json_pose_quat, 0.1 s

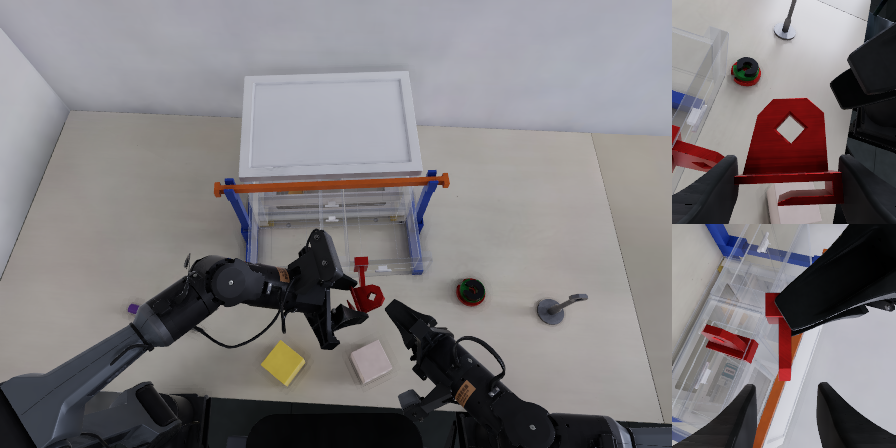R 157 -92 296, 70 63 -34, 12 37 92, 32. L 180 -25 276, 8 -77 -63, -92 -29 25, 53. Camera 10 -6 937, 41 2 -91, 5 -100 0
{"right": {"position": [0.157, -0.092, 0.296], "rotation": [0.284, 0.258, 0.776, 0.500], "gripper": 0.032}, "left": {"position": [0.180, -0.025, 0.276], "rotation": [0.338, 0.758, -0.489, 0.268], "gripper": 0.053}}

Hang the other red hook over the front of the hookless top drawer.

{"right": {"position": [0.171, -0.075, 0.288], "rotation": [0.276, 0.251, 0.780, 0.502]}, "left": {"rotation": [0.338, 0.757, -0.489, 0.269], "gripper": 0.013}}
